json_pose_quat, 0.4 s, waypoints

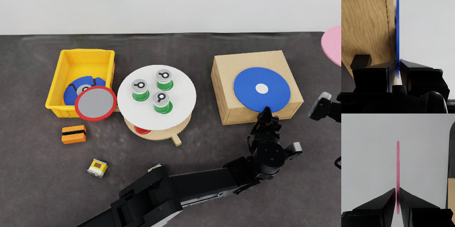R 364 -393 308, 97 -26 -1, -1 0 -100, 4. L 390 -269 103, 96 -27 -1, 0 -2 100, 4. Camera 6 -3 734, 51 0 -86, -1 -100 -1
{"right": {"position": [0.364, -0.393, 0.308], "rotation": [0.430, -0.431, 0.564, -0.559], "gripper": 0.004}, "left": {"position": [0.390, -0.269, 0.103], "rotation": [0.559, 0.569, 0.423, 0.430], "gripper": 0.004}}

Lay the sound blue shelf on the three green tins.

{"right": {"rotation": [0.429, -0.431, 0.563, -0.559], "gripper": 0.000}, "left": {"position": [0.377, -0.239, 0.136], "rotation": [0.564, 0.567, 0.422, 0.427], "gripper": 0.000}}
